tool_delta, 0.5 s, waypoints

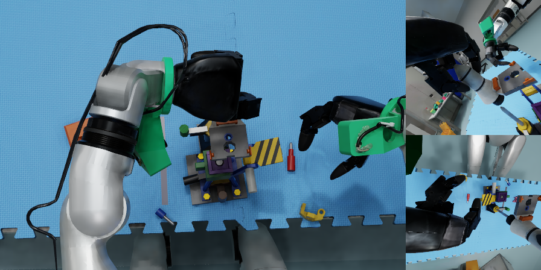R 179 847 218, -46 68 -58, -66 17 73, 53, tips -5 50 136, -6 113 134, -43 38 56. L 32 761 297, 27 79 55, -91 2 42, 37, tips 10 -63 134, 7 -106 135, -37 -38 67. Camera 1040, 0 96 29, 100 0 0

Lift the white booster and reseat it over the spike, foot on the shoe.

R484488488486470477507i500499500m500500500 L499513499495500499463t500500500i500500500
